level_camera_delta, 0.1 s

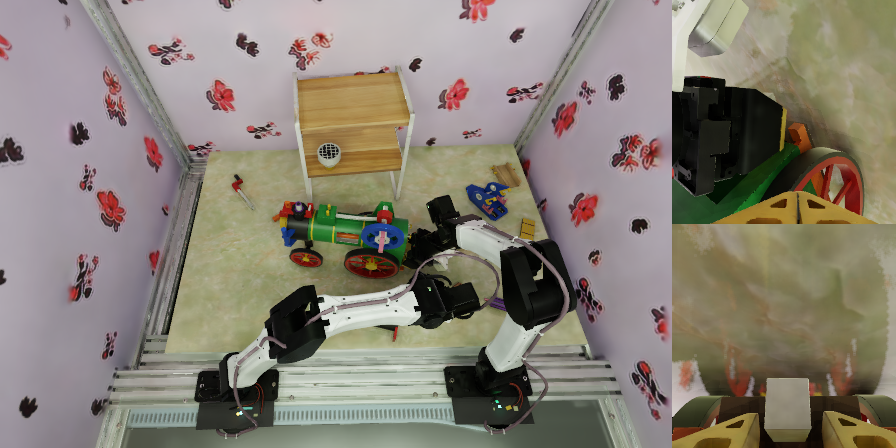R 173 918 458, -55 83 11, -17 1 -99, 26. L 179 843 343, 5 75 66, -45 61 -65, 0. Camera 961, -2 85 53, 100 2 0

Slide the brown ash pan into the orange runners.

R502501499499500500510 L500500500500500500500
